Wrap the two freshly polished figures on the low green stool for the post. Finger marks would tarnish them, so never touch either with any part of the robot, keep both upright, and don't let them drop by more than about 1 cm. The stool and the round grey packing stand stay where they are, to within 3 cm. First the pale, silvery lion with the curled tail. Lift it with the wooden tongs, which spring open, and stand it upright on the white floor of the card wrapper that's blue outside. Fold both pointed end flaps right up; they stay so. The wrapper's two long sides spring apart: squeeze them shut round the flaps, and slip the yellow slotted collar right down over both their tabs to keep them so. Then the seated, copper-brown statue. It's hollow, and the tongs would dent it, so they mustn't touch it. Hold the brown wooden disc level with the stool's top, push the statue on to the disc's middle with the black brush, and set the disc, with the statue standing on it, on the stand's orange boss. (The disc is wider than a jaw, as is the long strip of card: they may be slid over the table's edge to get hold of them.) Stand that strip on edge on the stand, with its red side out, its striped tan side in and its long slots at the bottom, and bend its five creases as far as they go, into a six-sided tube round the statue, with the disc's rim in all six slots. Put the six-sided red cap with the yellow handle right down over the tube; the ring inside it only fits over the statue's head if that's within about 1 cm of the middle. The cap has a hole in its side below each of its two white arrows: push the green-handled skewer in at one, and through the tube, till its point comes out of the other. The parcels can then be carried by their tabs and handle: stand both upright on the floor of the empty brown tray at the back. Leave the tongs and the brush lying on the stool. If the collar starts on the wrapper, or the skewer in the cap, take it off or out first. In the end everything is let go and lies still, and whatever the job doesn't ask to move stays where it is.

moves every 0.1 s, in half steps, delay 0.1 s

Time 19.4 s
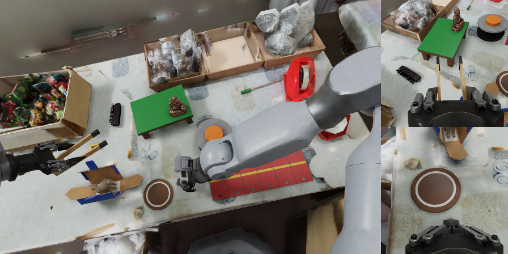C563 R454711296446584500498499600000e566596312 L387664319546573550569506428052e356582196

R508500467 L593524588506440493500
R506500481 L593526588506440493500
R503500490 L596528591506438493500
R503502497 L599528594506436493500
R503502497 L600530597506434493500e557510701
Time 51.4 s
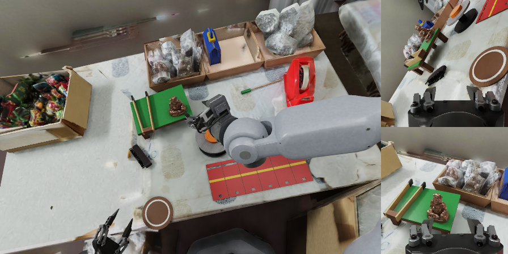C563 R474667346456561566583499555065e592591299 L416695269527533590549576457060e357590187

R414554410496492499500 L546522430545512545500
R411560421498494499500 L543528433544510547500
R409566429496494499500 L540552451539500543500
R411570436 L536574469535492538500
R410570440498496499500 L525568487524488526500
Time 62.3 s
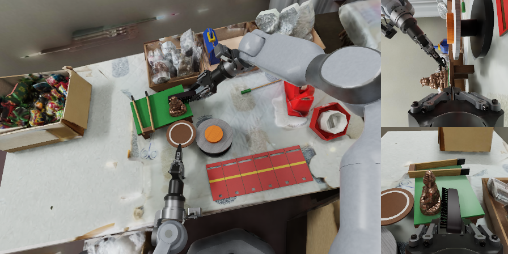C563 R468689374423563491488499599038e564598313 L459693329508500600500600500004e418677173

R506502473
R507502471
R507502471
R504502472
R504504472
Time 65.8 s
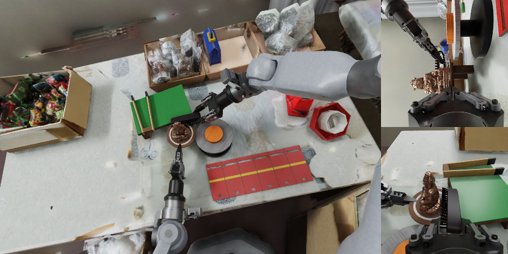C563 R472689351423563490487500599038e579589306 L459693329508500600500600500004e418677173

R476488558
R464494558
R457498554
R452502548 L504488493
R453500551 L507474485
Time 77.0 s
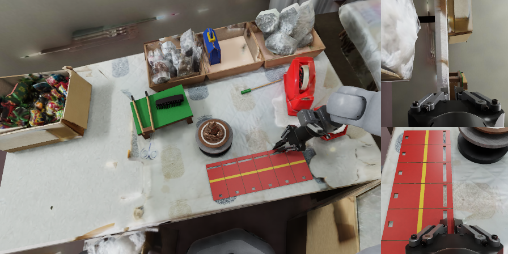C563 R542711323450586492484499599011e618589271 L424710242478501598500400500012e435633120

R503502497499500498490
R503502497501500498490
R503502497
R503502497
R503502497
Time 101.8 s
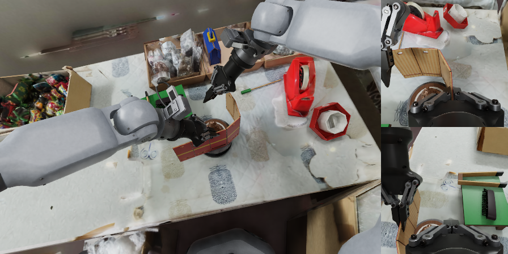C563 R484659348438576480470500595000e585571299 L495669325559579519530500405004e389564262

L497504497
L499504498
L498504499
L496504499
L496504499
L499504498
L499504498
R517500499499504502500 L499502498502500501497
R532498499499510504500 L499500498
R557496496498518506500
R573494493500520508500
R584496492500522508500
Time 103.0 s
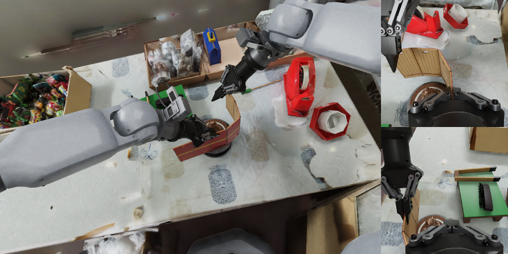C563 R493658348434574486479499598000e594572293 L495669325559578519530501405004e389564262

R582496491498524508500
R574504491498522508500
R567514493498518508500
R539532495499510504500
R515546498e512526495
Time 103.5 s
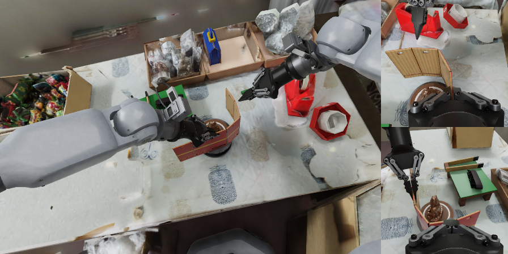C563 R512659347428569498498500600000e611578278 L495669325559578519530501405004e389564262

R502548494e500520506
R499540496
R499520502
R500508500
hold
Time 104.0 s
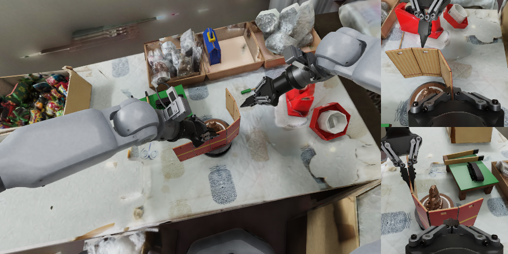C563 R513668347428569499498500600000e612582278 L495669325559578519530501405004e389564262

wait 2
R491508503
R480514504501500498500
R473510507501498498500
R471506506499494498500
R470502510501492498500
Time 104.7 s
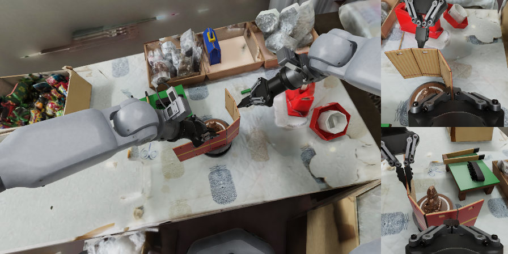C563 R509670348429570498497500600000e609581281 L495669325559578519530501405004e389564262

R470500510500490500500
R471498508500490500500
R471500508500490500500
R470498503499488502500
R470500503500488500500
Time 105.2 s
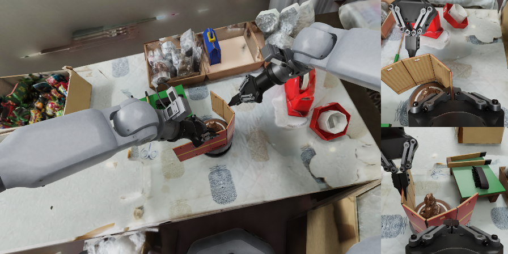C563 R502670349429570492488500599000e602579289 L495669325559578519530501405004e389564262

R472500502500492500500
R475498501500492500500
R480498498500492500500
R478498498500492500500
R486500498
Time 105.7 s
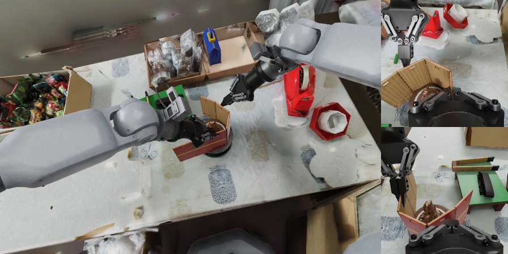C563 R496670349431571486481500598000e596579294 L495669325559578519530501405004e389564262

R494500500
R503498505
R511498512
R509498511
R503500505
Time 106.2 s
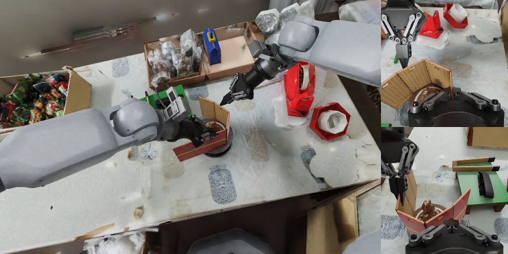C563 R496670351431571485479500598000e594579295 L495669325559579519530501405004e389564262

hold
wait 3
R484498510
R470498518
R457498525501496496500
R453498530502496494500
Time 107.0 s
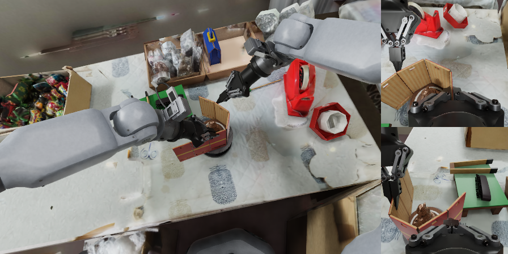C563 R493670353431571485479500598000e591579298 L495669325559579519530501405004e389564262

R450496527
R456498522501498498500
R472502502501492498500
R482500484501488498500
R490502476500482500500
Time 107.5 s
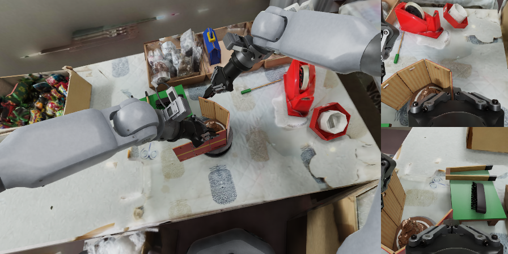C563 R482669357434573482473500596000e580579304 L495669325559579519530501405004e389564262

R489500474500476500500
R492502477500474500500
R494500477502472501500
R499502481502476499500
R501502484501480498500
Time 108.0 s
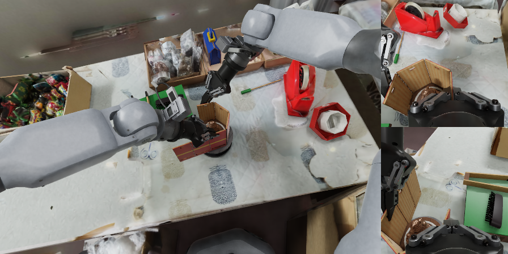C563 R480669350439573468453499588000e574580307 L495669325559579519530501405004e389564262

R500502492498490499500
R499504496
R501488498
R500474500
R501458502501506498500
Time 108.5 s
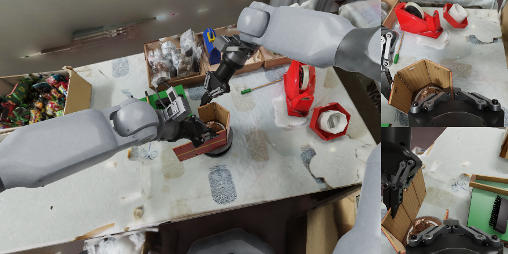C563 R480668349442573464447500585000e572579308 L495669325559579519530501405004e389564262

R503452505502512499500
R513464500503524497500
R521482494504534493500
R521492485502528494500
R513492483501518496500
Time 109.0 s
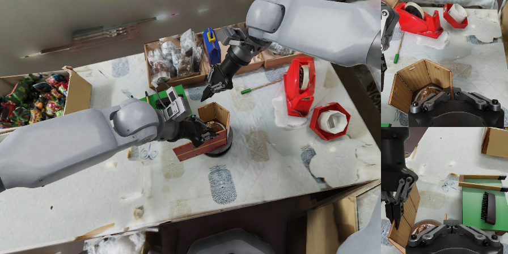C563 R482660350438575477465500594000e581573302 L495669325559579519530501405004e389564262

R507496490501508498500
R504498495
hold
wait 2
R502500501500502500520
R502500501500502500520
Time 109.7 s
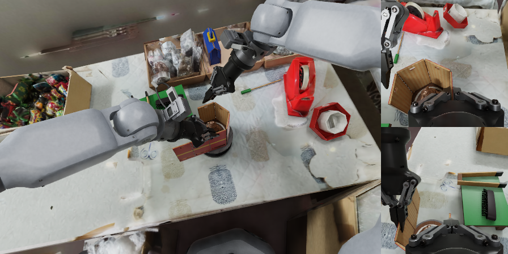C563 R484659348438576481470500595001e585571299 L495669325559579519530501405004e389564262

R502500501500500500517
hold
hold
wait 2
R502510501
R502520501
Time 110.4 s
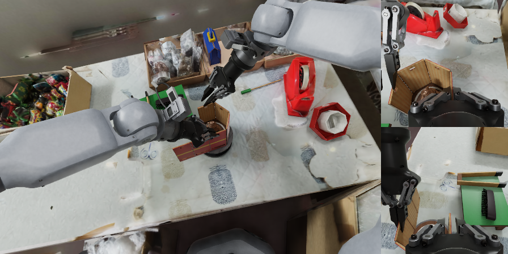C563 R484659348438576481470499596020e585572299 L495669325559579519530501405004e389564262

R502532501
R502536501
R502534501
R502528501
R500516500
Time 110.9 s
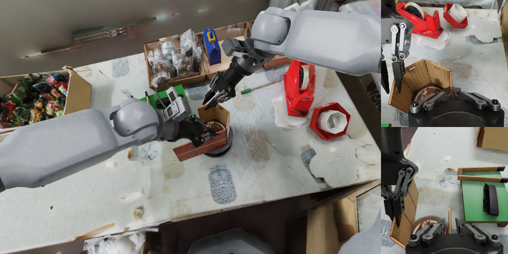C563 R484666348438576481470499596020e585574300 L495669325559579519530501405004e389564262

R500506500
R498502499
hold
R498502499500500500480 L500500500502500501517
R498502499500500500480 L500500500502500501517
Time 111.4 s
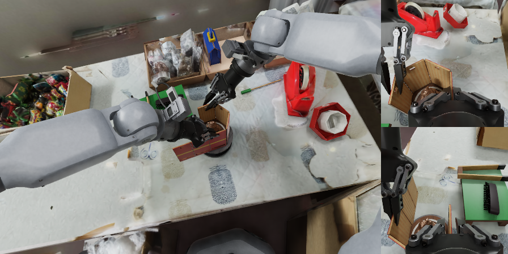C563 R484668349438576481471499596016e584575301 L495669325559579520530501405005e389564262

R499502498500500500489 L503498497500500500514
L505494497
L507492498
L507492498
L507492498
L507472498
L507454498
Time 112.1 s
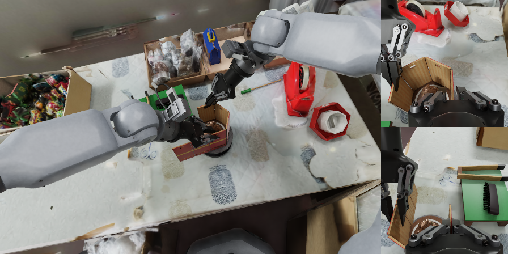C563 R484668349438576482471499596004e584575301 L494670325558579520531501405020e389564261

L495438494503492497500
L483436489503482497500
L463458470502464494500
L449478460504450493500
L444498444502446492500e444502429
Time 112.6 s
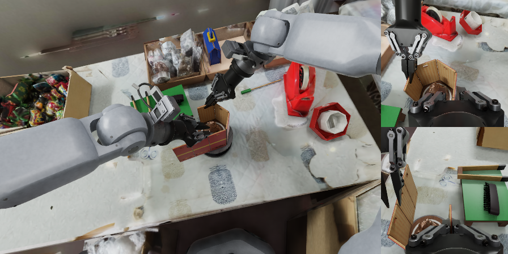C563 R484668348438576481471499596004e584575301 L487659323554577534551502414020e382560252

L448502443502448492500e456504439
L465528456502466494500
L484550468499482496500
L494556484499492498500
L502546492
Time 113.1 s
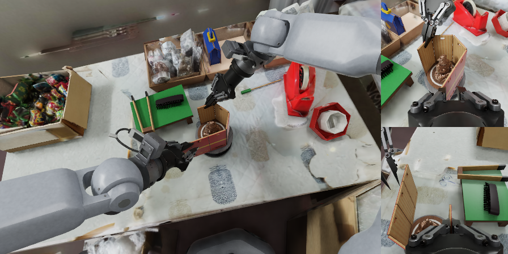C563 R484668348438576481471499596004e585575301 L477666315542574552576501436020e374564243

L505524497
L501504502
L503494505
L503494503
L503494503
L503494503
L503494503
L501494502
L501496502
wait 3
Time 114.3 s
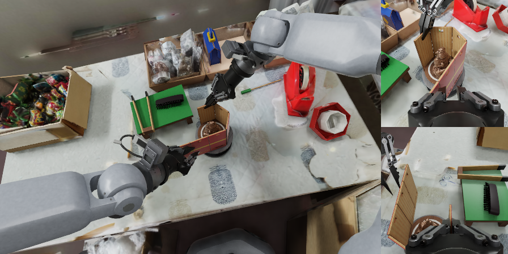C563 R484668348438576481471499596004e585575301 L477670314543574551577501436020e374567246

L498496512501500498480
L495496524500500500480
L489498530500500500489
L489500530
L488502532
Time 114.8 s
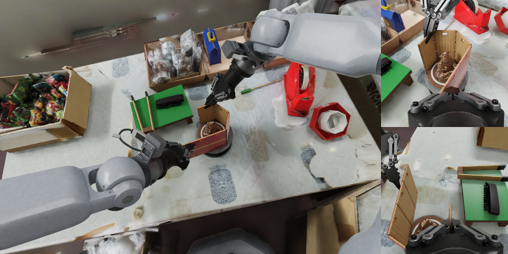C563 R484668348438576481471499596004e585575301 L476669318544574551576500435000e374567246

L490502534
L497502532
L500500534
L504500528
L505500526
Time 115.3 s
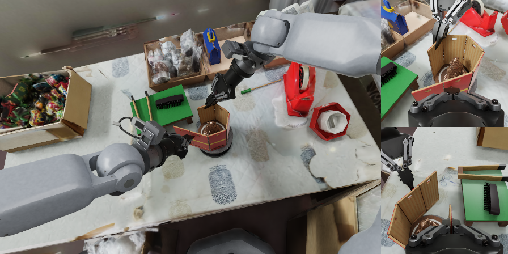C563 R484668348438576481470499596004e585575301 L475670326544574551576500435000e376567249

L508500521
L509500517
L506500508
L503500505
L495498496
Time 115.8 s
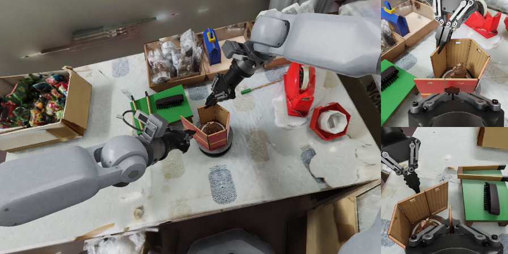C563 R484668348438576481471499596004e585575301 L477670329543574551576500435000e378567251

L487498488
L489498488
L497502491
L501502496
hold
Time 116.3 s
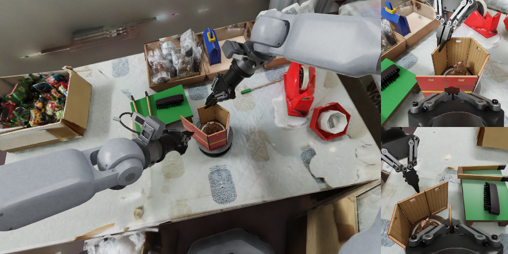C563 R484668348438576481471499596004e585575301 L475669328543574552576500435000e376567249

hold
L484502510
L472502523
L453500540502498501500
L447500545
L462502545
L482500540
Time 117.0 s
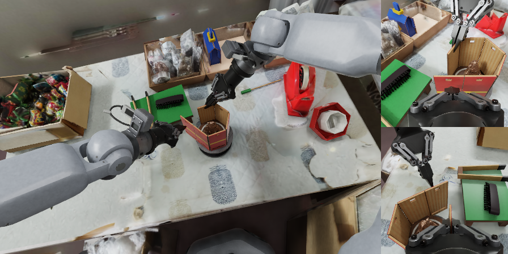C563 R484668348438576481471499596004e585575301 L468669335544573552576500435000e375568248

L505502531500504500500
L519500529501508498500e512510522
L526500525500510500500
L529500521500510500500
L531498514500510500500
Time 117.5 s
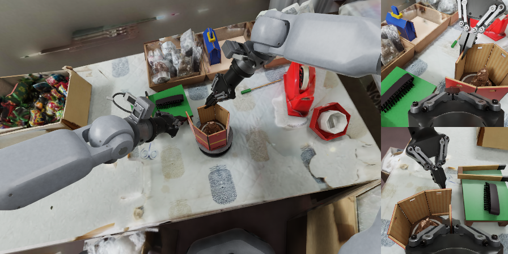C563 R484668348438576481471499596004e585575301 L471670342547573549572500431000e378569252

L529498509500508500500
L525498506502506501500
L522500502500506500500
L517500499
L511498497
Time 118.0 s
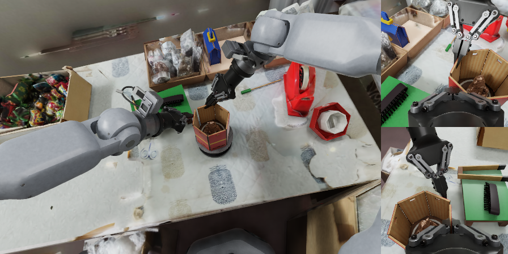C563 R484668348438576481471499596004e585575301 L476670344550573547568500427000e381569256

L493494502
L482488503
L484490504
L488498505
L494504500
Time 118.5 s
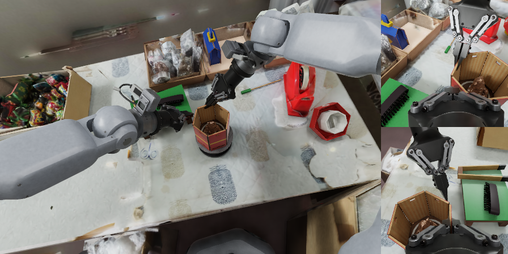C563 R484668348438576481471499596004e585575301 L475668344551573546567500426000e380568255

L494504500
L496504501
L496502501
L496502501
L496502499
L496502499
L496502499
L496502499
L496502499
L496502499
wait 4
R500500500500500500517 L488488498500500500536
R500500500500500500517 L478474496500500500536
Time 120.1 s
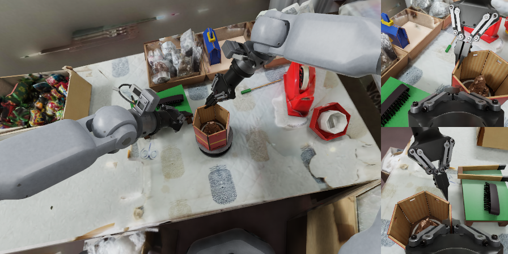C563 R484668348438576481471499596004e585574300 L474668344550573546568500426004e379568254

R503480503500500500514 L477452493495498488529
R504456507 L483442489488498476510
R509434511 L497446495484496462500
R515422513 L514454502481494453500
R549442511503520505500 L522464502478494449500
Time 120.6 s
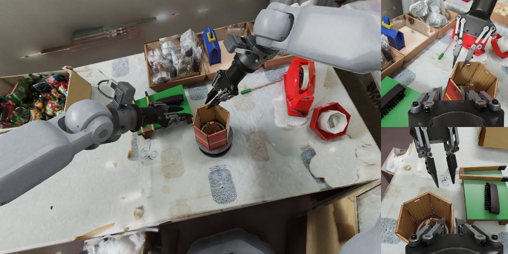C563 R487662348439577480470501595019e588573297 L472657341564566539566478428036e373569247

R583468510503536509500 L522464504478494449500
R613500498501544511500 L522462504478494449500
R614512495501546511500 L522464502478494449500
R615514493501546511500 L522464502478494449500
R612514494503546511500 L523466501478494449500
